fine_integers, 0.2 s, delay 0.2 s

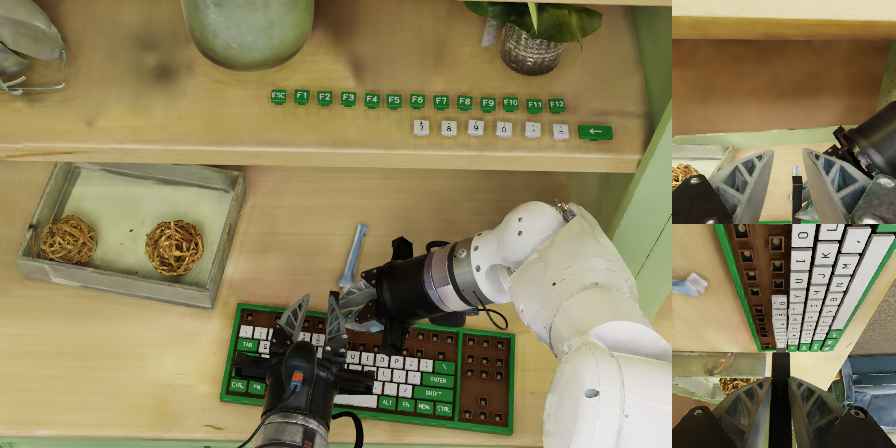R 559 -37 116, 10 72 -68, -99 13 0, 15. L 512 -13 212, 98 -14 -15, -14 -99 0, 23. Camera 9 -17 1196, 53 -1 -85, 0 -100 2
55872,-3653,11630,-16007,18351,6980,1462,51191,-1311,21229,23087,-1708,19870,2251

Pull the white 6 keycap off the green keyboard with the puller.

55872,-3657,11627,-16013,18338,6971,0,50839,-827,16574,23711,-2002,18976,2236
